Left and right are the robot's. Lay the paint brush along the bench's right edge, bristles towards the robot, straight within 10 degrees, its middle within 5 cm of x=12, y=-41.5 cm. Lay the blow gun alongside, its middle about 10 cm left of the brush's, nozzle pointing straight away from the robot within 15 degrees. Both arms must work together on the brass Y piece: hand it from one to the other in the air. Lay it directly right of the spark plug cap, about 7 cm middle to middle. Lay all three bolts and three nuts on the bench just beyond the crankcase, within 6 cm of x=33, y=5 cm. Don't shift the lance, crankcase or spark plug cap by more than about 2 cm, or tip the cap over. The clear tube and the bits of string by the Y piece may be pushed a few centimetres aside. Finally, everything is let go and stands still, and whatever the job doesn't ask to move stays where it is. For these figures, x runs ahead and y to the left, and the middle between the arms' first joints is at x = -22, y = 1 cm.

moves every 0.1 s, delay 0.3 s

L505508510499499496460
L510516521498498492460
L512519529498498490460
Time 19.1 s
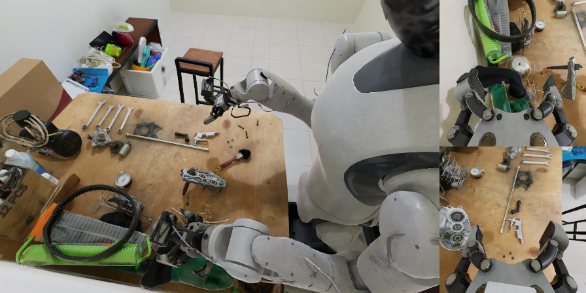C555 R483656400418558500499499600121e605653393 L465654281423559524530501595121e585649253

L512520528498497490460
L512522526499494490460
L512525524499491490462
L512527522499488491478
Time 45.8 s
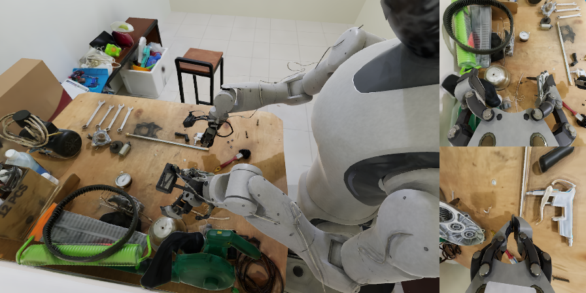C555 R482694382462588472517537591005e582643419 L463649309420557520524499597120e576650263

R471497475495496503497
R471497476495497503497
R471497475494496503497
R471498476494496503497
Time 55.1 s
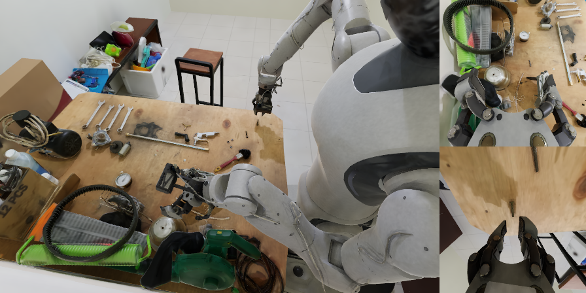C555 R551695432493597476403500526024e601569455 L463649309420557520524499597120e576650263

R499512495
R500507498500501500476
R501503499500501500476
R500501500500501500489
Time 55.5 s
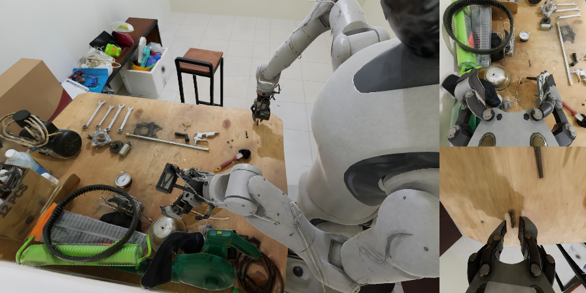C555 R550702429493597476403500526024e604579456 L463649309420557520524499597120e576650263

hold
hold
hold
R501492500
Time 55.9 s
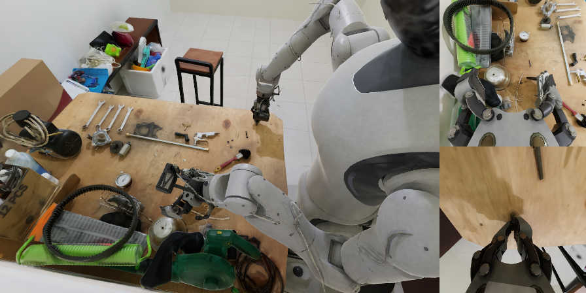C555 R550703428493597475404500527004e605581456 L463649309420557520524499597120e576650263

R501483500
R501477501
R500477502
R499486503
R499495502
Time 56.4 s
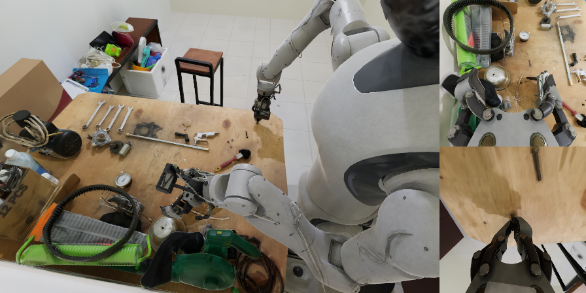C555 R550699428493597475404500528004e603576455 L463649309420557520524499597120e576650263

hold
hold
hold
hold
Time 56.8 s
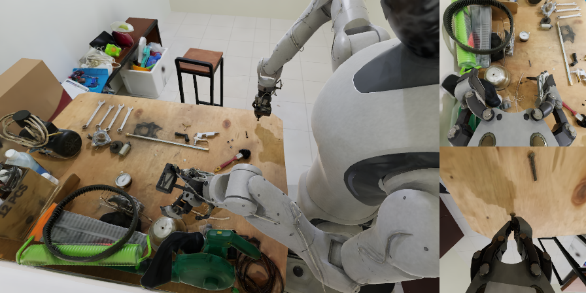C555 R550694429493597476404500527004e602571455 L463649309420557520524499597120e576650263

R491499495499503500497
R483499489498505499497
R475500482496508499497
R471500478495510499497
R470500477495510499497
R468500476494511500497
R466499475493511500497
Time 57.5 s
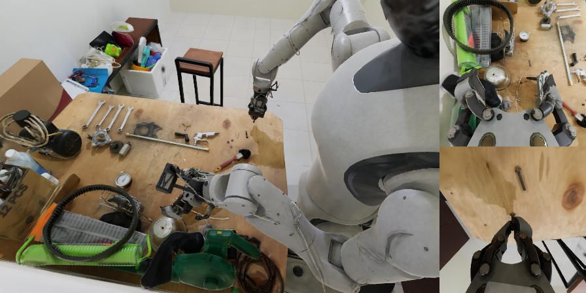C555 R544694424494596474407504536004e604579455 L463649309420557520524499597120e576650263

R466499475494511500497
R465498475494511501497
R467498475494510500497
R468499477495510499497
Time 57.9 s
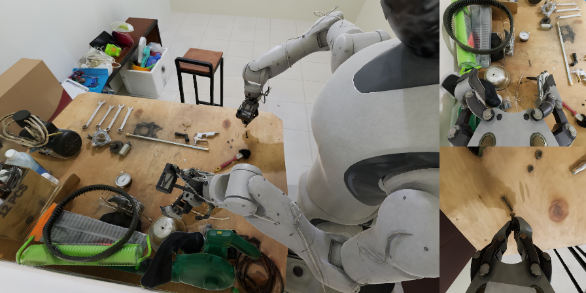C555 R533694416492595469414509549004e608602452 L463649309420557520524499597120e576650263

R468499476495510499497
R468498476495510499497
R469498476494510499497
R469498476494510499497
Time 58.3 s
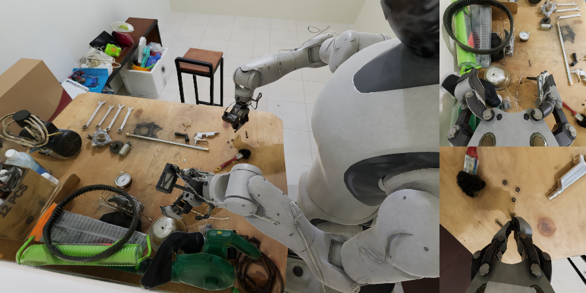C555 R520694407489593464422514561004e603617447 L463649309420557520524499597120e576650263

R470499477495510499497
R469499477495509499497
R470499477495509498497e475511487
R470499477495510498497e475508487
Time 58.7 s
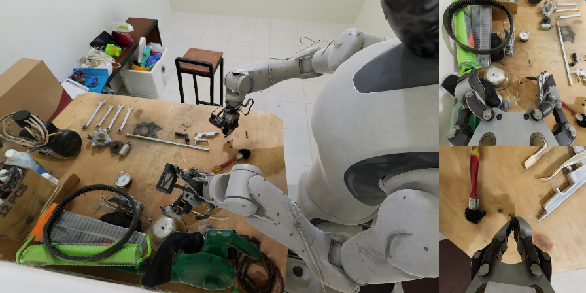C555 R508694399485590460433521572004e594627440 L463649309420557520524499597120e576650263

R470498478496510499497
R470498477495510499497
R470499477495509498497
R471500477495509498497
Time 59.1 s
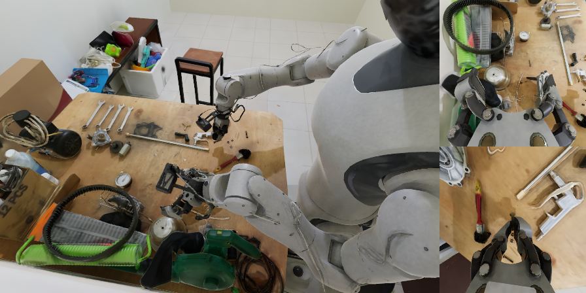C555 R496694390481588457445527579004e585632434 L463649309420557520524499597120e576650263

R471499477495510498497
R471499477495510498497e477502484
R470498477495510499497e477500484
R470498478496509499497
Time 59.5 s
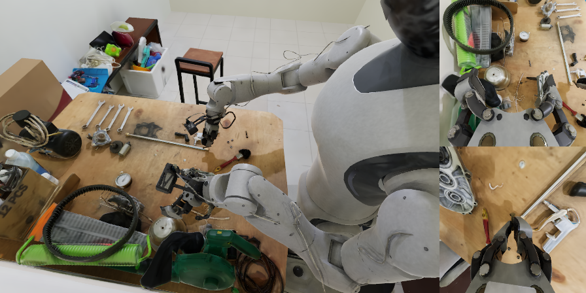C555 R485694382477586454458534584004e576635427 L463649309420557520524499597120e576650263

R471499477496509498497
R471499476495510498497
R470498476495510498497
R471498477495510498497
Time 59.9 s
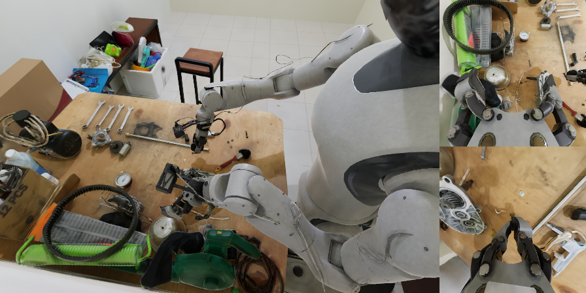C555 R473694374473584453472540587004e567636420 L463649309420557520524499597120e576650263

R470497477495510499497
R471499476496509499497
R471499476496509498497
R473501474496508498497
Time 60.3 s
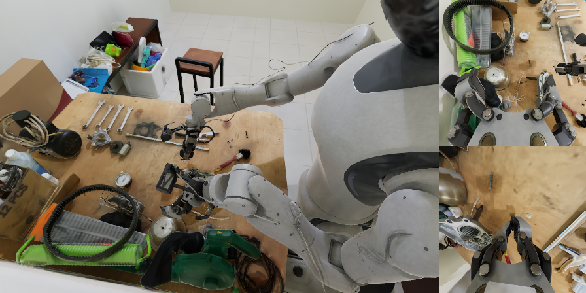C555 R461694365468581452487547588004e559636410 L463649309420557520524499597120e576650263

R476502473496507499497
R487502481498504499497
R492504483
R492507484
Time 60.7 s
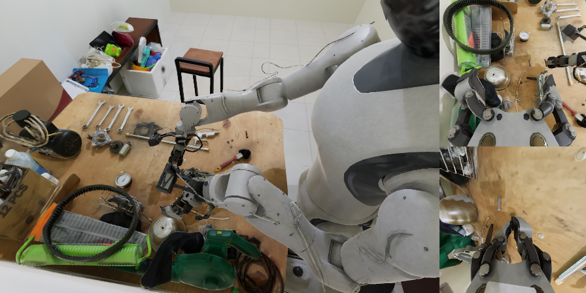C555 R450694356463580452500551586004e550633400 L463649309420557520524499597120e576650263

R494507481499500500497
R495505486
R497506489
R498506491
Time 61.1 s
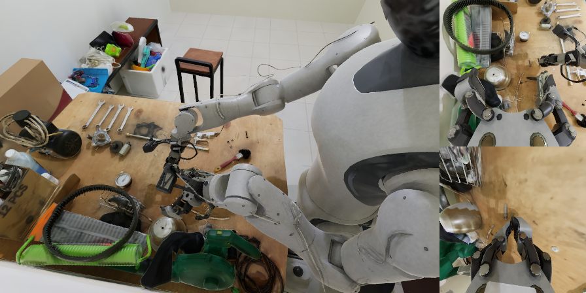C555 R446697350462579452502553585004e546630393 L463649309420557520524499597120e576650263

R499505492
R499505493
R498505494
R499505494
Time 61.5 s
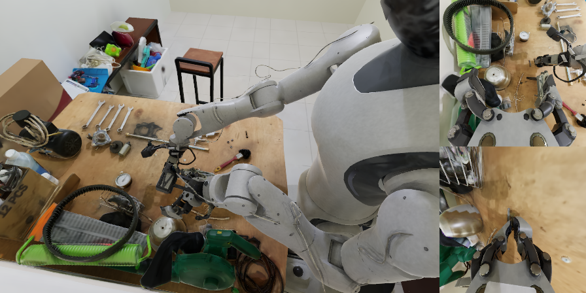C555 R444699346462579452502553585004e543628389 L463649309420557520524499597120e576650263

R499504494
R499502495500500500514
R500500497500500500511
R500500499500500500507
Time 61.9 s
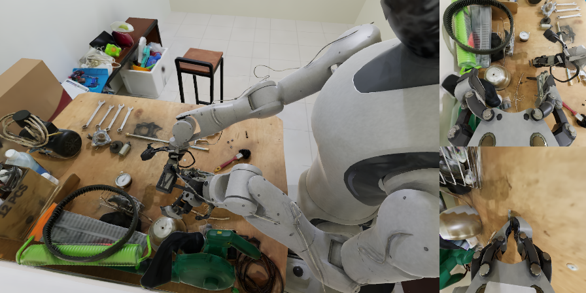C555 R444701344462579452503553585004e542626387 L463649309420557520524499597120e576650263

hold
hold
hold
hold
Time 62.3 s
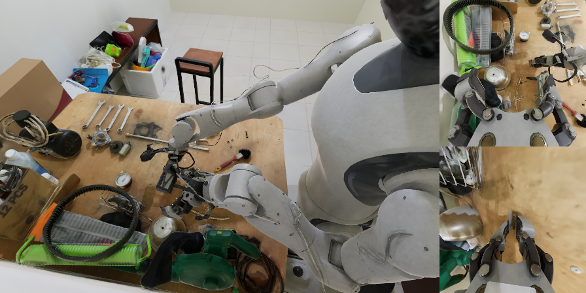C555 R444701343462579452503553585014e541626386 L463649309420557520524499597120e576650263

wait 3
R503492509
R505483518
R509484527500499501500
R513487531501498501500
R519493531503495501510
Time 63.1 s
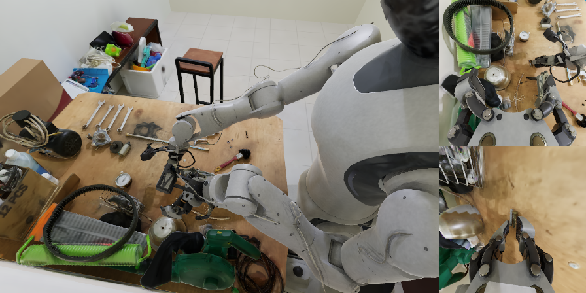C555 R444699345462579452502553585014e543627389 L463649309420557520524499597120e576650263

R522495528503492502510
R527499525504489502506
R529501524505487502500
R530502522506486502500
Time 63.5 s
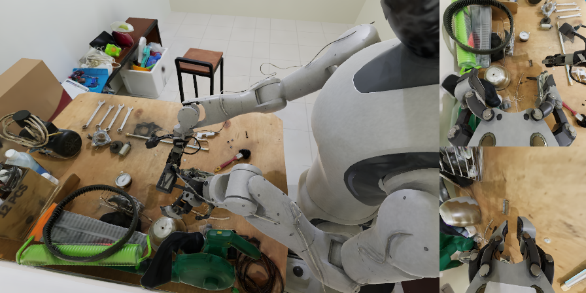C555 R450693355464579451496551586020e550633400 L463649309420557520524499597120e576650263

R530502522506486503500
R531502522506486503500
R531503523506486502500
R530503522505486502500
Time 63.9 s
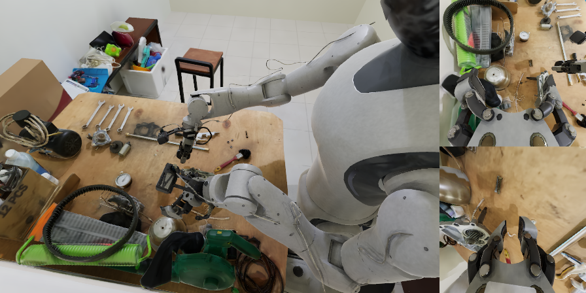C555 R461692364470581450477545586023e557635410 L463649309420557520524499597120e576650263

R530502522505486503500
R531502522506486503500
R531502522506486502500
R531502522506486502500
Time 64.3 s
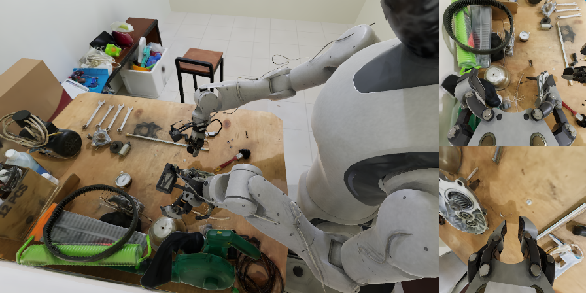C555 R473693371477583450456537582023e565635419 L463649309420557520524499597120e576650263

R531502522506486502500
R531502521505486502500
R531502522505486503500
R531502522506487503500e519483525
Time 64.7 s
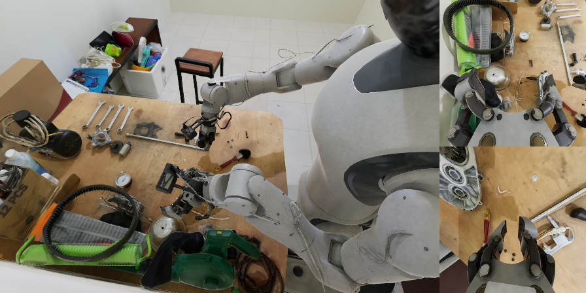C555 R485692379484586452438528573023e572632428 L463649309420557520524499597120e576650263

R531502522506487502500e518481524
R531501523506485502500
R530500522506486503500
R531502522506486503500
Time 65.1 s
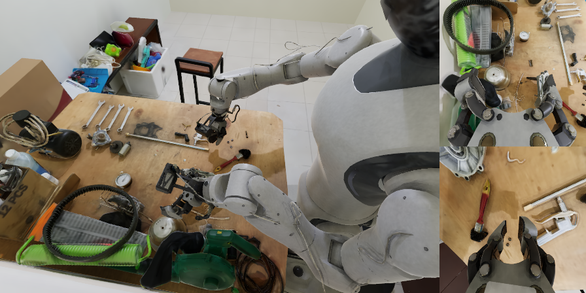C555 R497693387489589456423520560023e580628436 L463649309420557520524499597120e576650263

R532502522506486502500
R531501522506487502500
R531500521505486503500
R531500521505486502500
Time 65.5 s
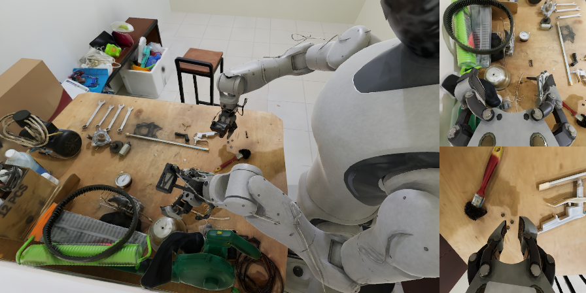C555 R509693395494592461411512543023e587621443 L463649309420557520524499597120e576650263

R530501521506487502500e516472514
R519501514504492501500e509478511
R518500513504493500500
R515499512503492502500
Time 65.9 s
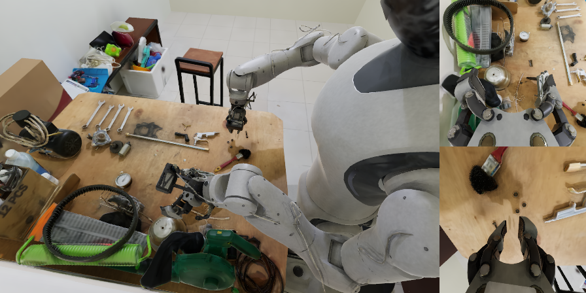C555 R520693403497594467403505524023e595614449 L463649309420557520524499597120e576650263

R517500512503493501500
R514500510503495500500
R512500507502496501500
R510500506501496501500e503485504
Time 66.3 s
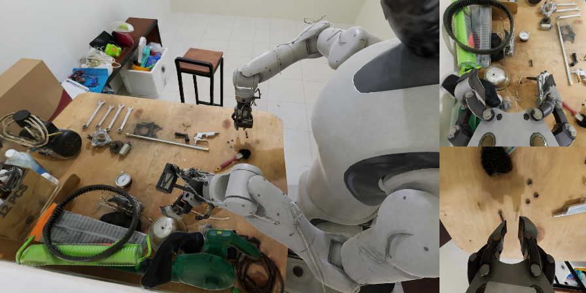C555 R527693408498596471401502513023e598607452 L463649309420557520524499597120e576650263

R509501506501497500500e501487504
R506499507502497500500
R506499505502497501500
R506499504502497501500
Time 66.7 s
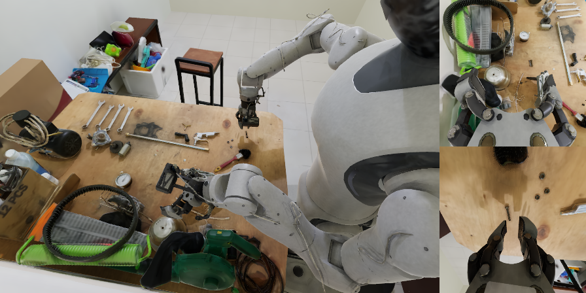C555 R532693410499596472400501507023e601602453 L463649309420557520524499597120e576650263

R507500504
R504501502
R502501501
hold
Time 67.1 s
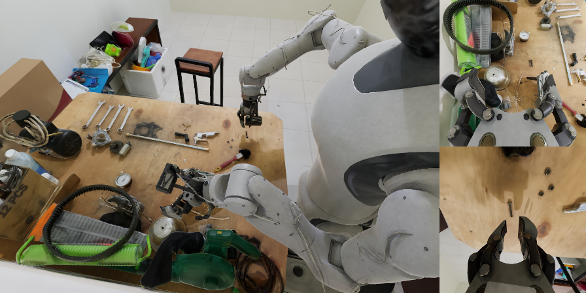C555 R533692412499597475400499503023e601599454 L463649309420557520524499597120e576650263

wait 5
R501509497500499500500
R501518493
R502521489
R501520489
R500516492
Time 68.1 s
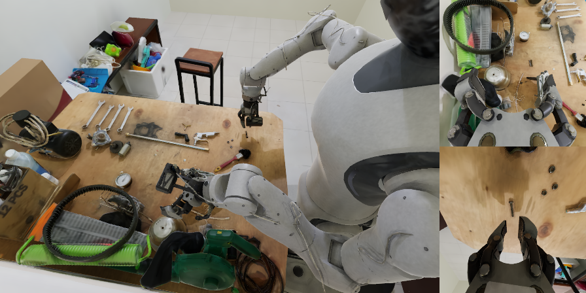C555 R534695412499597476400499502023e601600454 L463649309420557520524499597120e576650263

R500512494
R500506497499499500477e495500500
R500502498499499500477e496497501
R498499502500500500489
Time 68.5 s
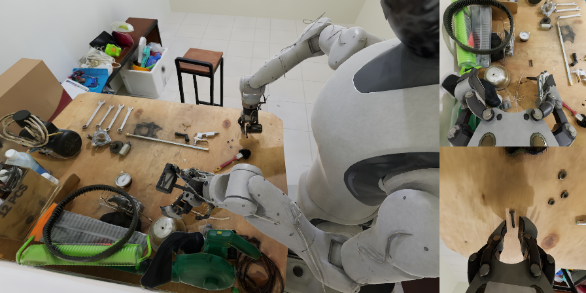C555 R534702409499597476400500502023e600605452 L463649309420557520524499597120e576650263

R498498501
R498499501
hold
R500491500
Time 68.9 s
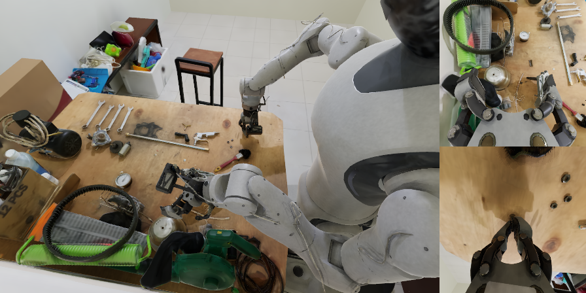C555 R535703408500597474400500501004e599605452 L463649309420557520524499597120e576650263

R500481499
R498477501
R498477502
R498486502
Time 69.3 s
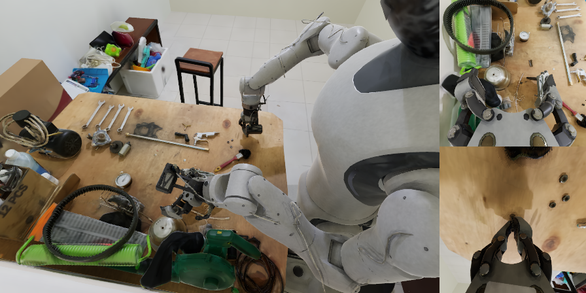C555 R535701408500597474400501501004e599604453 L463649309420557520524499597120e576650263

R498495501
hold
hold
hold
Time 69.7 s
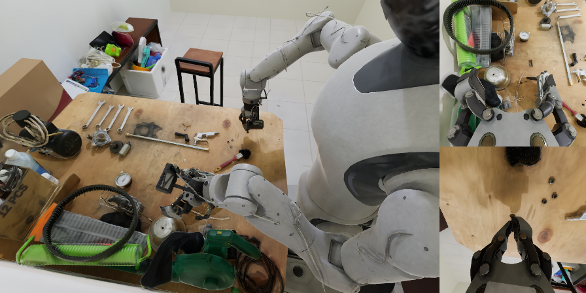C555 R534694408500597474400500501004e600600454 L463649309420557520524499597120e576650263

R490499494499505499497
R481500489498510498497
R472500483496514499497
R468499481496516498497
R467499480496515497497
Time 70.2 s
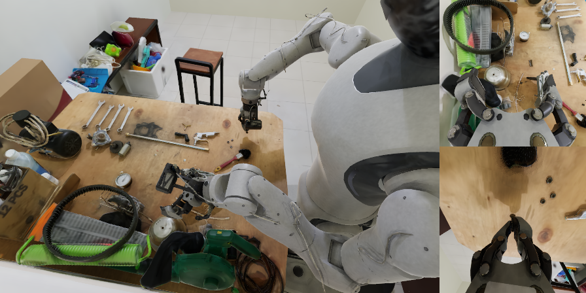C555 R532694407500597474400502506004e599602453 L463649309420557520524499597120e576650263

R467499479495515498497
R468499480495516498497
R468499480495516497497
R467499480495515497497
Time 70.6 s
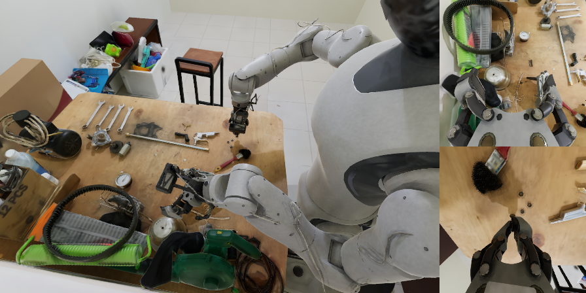C555 R520694400497595469405507529004e591611450 L463649309420557520524499597120e576650263

R467499480496515498497
R468499480496516498497
R469499479495516497497
R468499479495515497497
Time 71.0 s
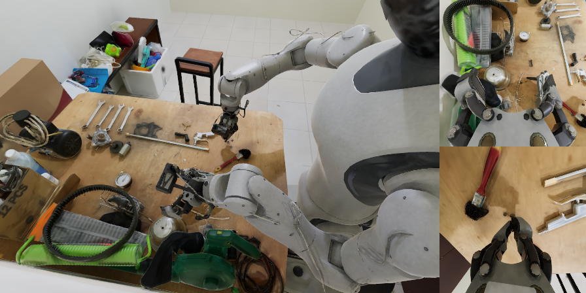C555 R508694393494593464415513550004e583618445 L463649309420557520524499597120e576650263

R468499479495515498497
R468499479495516497497
R469499480495516497497
R468498479495515497497
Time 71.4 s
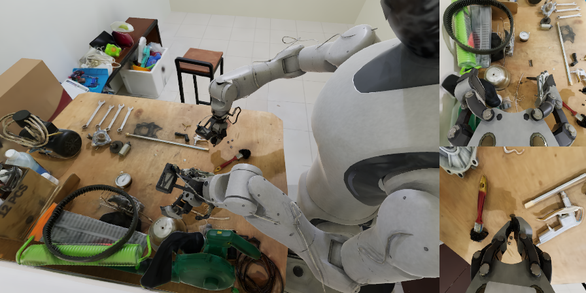C555 R495694385488591461430520568004e575623438 L463649309420557520524499597120e576650263

R469498479495515497497
R468498479496516497497
R468499479496516497497
R468498478495515498497
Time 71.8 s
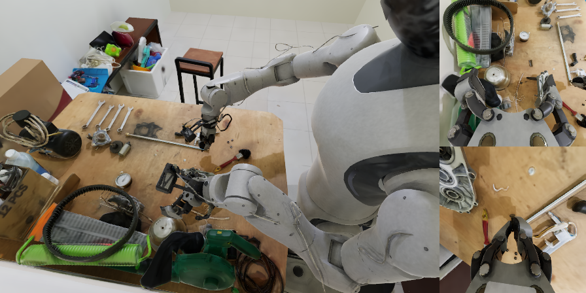C555 R482694378483589458449528581004e567627430 L463649309420557520524499597120e576650263

R469498478495516498497
R469498479495516497497
R469498478495515497497
R468498478495516497497
